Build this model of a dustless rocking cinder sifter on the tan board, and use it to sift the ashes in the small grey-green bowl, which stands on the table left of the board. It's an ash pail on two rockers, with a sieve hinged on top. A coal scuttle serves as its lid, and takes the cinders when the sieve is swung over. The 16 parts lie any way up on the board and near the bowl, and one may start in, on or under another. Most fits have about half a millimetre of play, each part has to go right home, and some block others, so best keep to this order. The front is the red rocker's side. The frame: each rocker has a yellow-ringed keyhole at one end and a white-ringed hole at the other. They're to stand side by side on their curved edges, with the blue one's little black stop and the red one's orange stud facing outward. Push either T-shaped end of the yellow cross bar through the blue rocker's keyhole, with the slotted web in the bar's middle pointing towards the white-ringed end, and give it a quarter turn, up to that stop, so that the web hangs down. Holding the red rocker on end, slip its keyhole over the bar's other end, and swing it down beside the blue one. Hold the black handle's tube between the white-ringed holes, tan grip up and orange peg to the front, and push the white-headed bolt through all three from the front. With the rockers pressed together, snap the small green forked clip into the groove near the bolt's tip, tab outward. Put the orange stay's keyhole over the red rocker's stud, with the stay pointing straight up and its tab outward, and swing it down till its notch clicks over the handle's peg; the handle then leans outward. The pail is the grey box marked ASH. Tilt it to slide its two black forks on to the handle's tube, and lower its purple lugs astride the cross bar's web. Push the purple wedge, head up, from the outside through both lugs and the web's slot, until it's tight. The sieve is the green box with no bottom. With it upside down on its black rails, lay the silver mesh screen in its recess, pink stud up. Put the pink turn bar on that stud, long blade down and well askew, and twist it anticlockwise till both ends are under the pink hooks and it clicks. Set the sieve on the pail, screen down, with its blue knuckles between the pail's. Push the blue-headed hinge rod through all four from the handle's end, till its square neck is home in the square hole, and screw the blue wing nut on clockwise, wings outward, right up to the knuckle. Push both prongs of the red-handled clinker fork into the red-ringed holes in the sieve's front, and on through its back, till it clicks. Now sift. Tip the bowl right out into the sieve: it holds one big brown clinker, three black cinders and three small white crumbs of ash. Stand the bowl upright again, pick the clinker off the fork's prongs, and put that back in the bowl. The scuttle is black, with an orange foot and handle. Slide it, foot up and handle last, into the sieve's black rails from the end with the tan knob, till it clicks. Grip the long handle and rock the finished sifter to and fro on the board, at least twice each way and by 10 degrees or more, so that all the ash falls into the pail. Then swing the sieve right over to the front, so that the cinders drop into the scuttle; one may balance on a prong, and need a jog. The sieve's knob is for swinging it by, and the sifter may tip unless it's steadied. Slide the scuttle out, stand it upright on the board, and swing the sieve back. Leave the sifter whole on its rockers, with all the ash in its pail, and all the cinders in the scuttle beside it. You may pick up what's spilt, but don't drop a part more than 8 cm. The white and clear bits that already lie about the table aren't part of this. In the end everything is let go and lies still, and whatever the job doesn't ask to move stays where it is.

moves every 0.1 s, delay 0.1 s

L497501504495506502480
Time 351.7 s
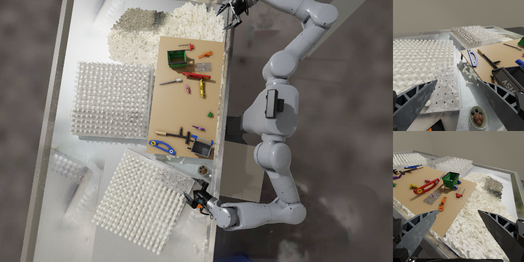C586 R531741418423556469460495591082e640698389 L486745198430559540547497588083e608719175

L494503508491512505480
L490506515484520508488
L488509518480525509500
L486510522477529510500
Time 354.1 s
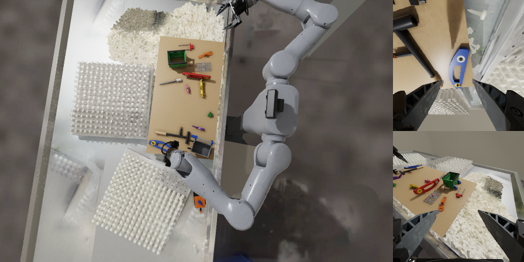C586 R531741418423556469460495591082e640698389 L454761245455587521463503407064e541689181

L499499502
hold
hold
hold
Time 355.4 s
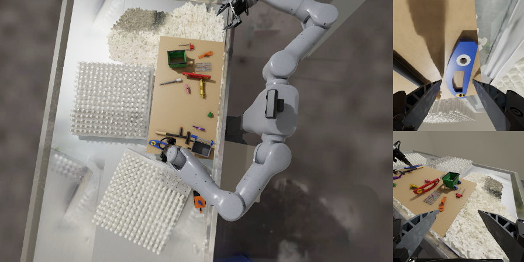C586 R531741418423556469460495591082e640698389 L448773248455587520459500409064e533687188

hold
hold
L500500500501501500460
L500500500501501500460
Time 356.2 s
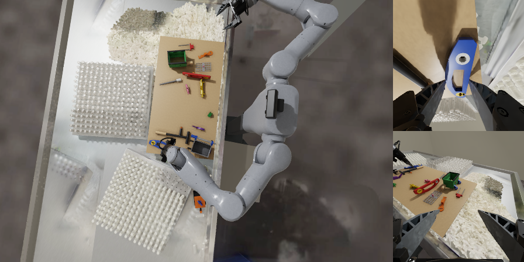C586 R531741418423556469460495591082e640698389 L448772249455587521458501409046e533687188

hold
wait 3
R495497488505495501460 L500491499500499499490
R490495476511490503460 L501481500500498499490
R482490457518483505460 L502470508503490493490
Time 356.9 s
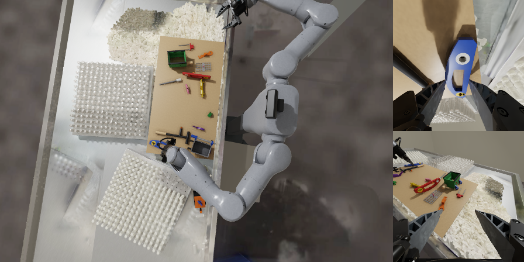C586 R530740415424557468456490589059e640698389 L448771248456588521459501409046e533686189

R478487446523479506479 L507466516505482486490
R474484437525476507491 L506464524506477482490
R474484435526474506500 L508467526506474479490
R473484432527473506500 L509470526506473478490e483473538
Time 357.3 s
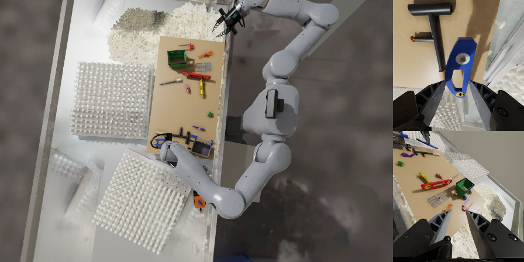C586 R521735395429562467435460564029e639697390 L452759254473595518489515402046e529679195

R472485432527473507500 L509472526507472478490
R473485432527473507500 L509475524506471478490
R473485432527473507500 L509477523506471477490
R473485430526473507500 L510479524506472477490
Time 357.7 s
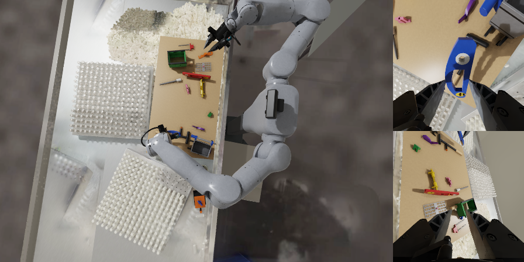C586 R510730370435569469424437517029e627697398 L458748264498597522536521409046e523672208

R473485429526472506500 L511482525507472477490
R473485428527472506500 L512485526507472477490
R472484427526472507500 L512486526507472476490
R474484425525471507500 L513487526508473477490
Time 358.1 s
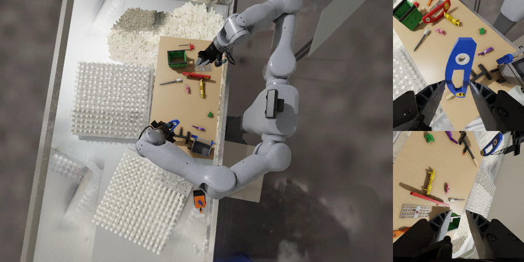C586 R499724346440576476432435465029e596698406 L463740274519591536576510435046e519673216

R473482425526471507500 L513488526508472477490e498502504
R473482425526471507500 L514490525508472476490e500500499
R474482425526472507500 L512491522506472476490
R477485434524475506500e439456449 L513493521506476479490
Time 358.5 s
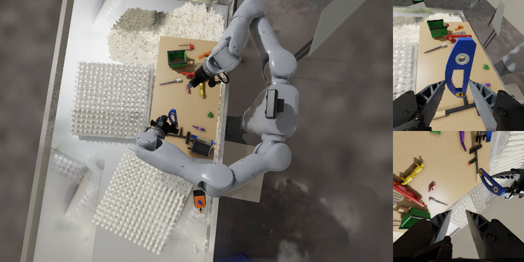C586 R488718320440579483459452422029e557695397 L468735286529577556595485472046e518675217

R479486440522477505500e457451450 L512496518506479482490
R483487459517484505500 L511499514505485486490
R488490470512489504500 L508500509503490490490
R495496485506495502500e495482485 L505500505502495495490
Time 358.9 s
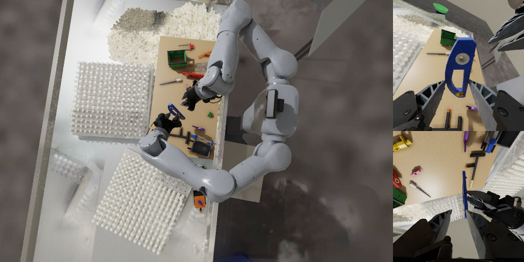C586 R481714301440579487484473405029e540682381 L472733292528567569594466495046e520676212

R499498494e501487495 L503500502
R499498501 L502500501
L502500502
L502500502
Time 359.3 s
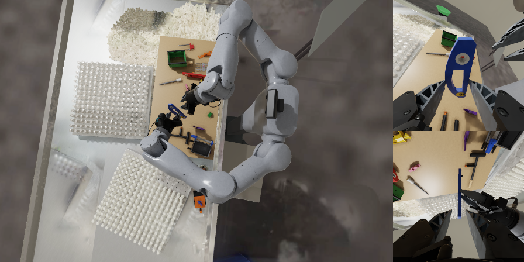C586 R479713298439578489489478403029e538678378 L473733293528565571593462499046e520676210

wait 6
R492511498500501499500
R484521496501502498500
R482528495501501497500e495494490
R483527494e497491491
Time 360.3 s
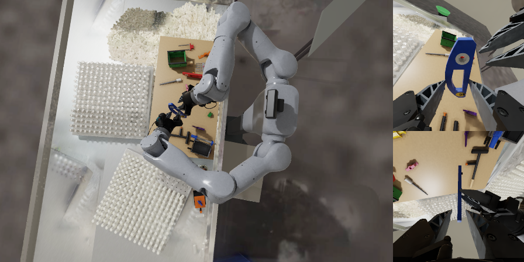C586 R475718297440579490487478403029e537678376 L473733293528564571592462498046e520677210

R487517499
R492512498
R496506498
R499503499e500494497
